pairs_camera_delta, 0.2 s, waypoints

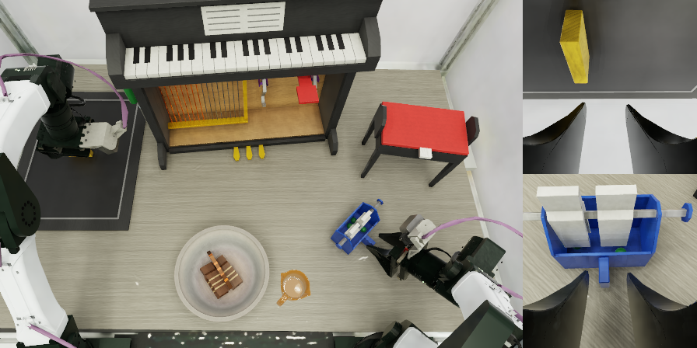R 253 150 797, -65 -46 60, 72 -62 31, 40. L -472 -59 850, -21 42 88, 1 90 -43, 40. Camera 826, 2 -43 -90

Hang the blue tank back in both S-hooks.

R: position x=-1 y=-2 z=+14 rotation rx=+0.7 ry=+0.4 rz=-0.2 grip=+1 | L: position x=+0 y=+0 z=+0 grip=+1
